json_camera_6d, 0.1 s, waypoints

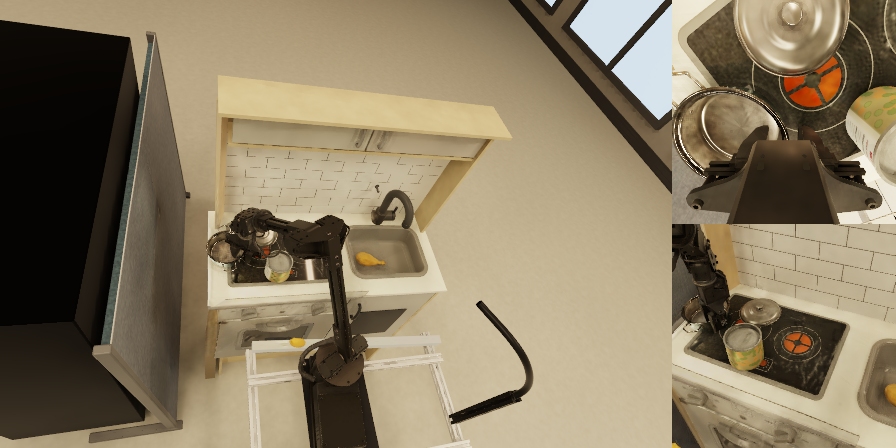R -236 78 984, -26 57 78, 91 42 -1, 29. Camera 968, 25 -58 -78
{"arm": {"position": [-0.236, 0.078, 0.984], "rotation": [0.329, -0.706, 0.628, 0.909, 0.417, -0.007], "gripper": 0.029}}

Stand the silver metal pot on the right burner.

{"arm": {"position": [-0.237, 0.080, 0.986], "rotation": [0.331, -0.703, 0.630, 0.909, 0.416, -0.015], "gripper": 0.030}}
